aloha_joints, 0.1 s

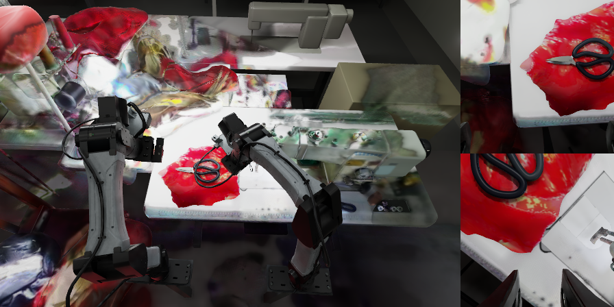R joints 37 102 97 -68 3 -10, 319 1 184, 26 14 -96, 72 -69 9, 31. L joints 12 76 99 -84 6 12, 271 269 315, 49 0 -87, -2 -100 -1, 98. Camera -134 5 917, 56 2 -83, 5 -100 2
[0.209, 1.325, 1.725, -1.468, 0.107, 0.207, 1.00, 0.645, 1.779, 1.694, -1.192, 0.044, -0.183, 0.31]

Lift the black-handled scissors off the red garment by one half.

[0.209, 1.325, 1.725, -1.468, 0.107, 0.207, 1.00, 0.642, 1.949, 1.859, -1.212, -0.010, -0.323, 0.31]
